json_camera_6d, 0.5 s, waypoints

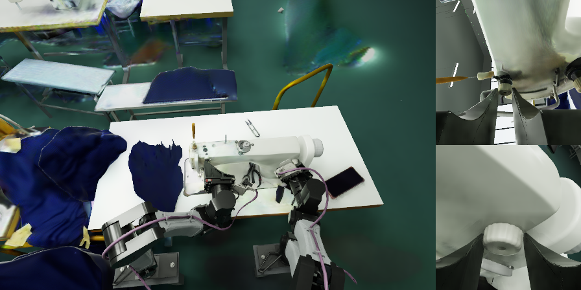R 291 75 897, -12 -75 65, 77 -49 -42, 45. L -36 74 831, -8 -81 59, -14 59 79, 16. Camera 949, -2 -54 -84
{"right": {"position": [0.291, 0.075, 0.897], "rotation": [-0.631, -0.444, -0.637, 0.766, -0.486, -0.420], "gripper": 0.045}, "left": {"position": [-0.036, 0.074, 0.831], "rotation": [0.987, 0.017, 0.159, -0.138, 0.591, 0.795], "gripper": 0.016}}

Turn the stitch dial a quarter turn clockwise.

{"right": {"position": [0.289, 0.079, 0.899], "rotation": [-0.091, -0.643, -0.760, 0.987, -0.158, 0.016], "gripper": 0.032}, "left": {"position": [-0.036, 0.075, 0.832], "rotation": [0.598, -0.504, -0.624, 0.799, 0.309, 0.516], "gripper": 0.000}}
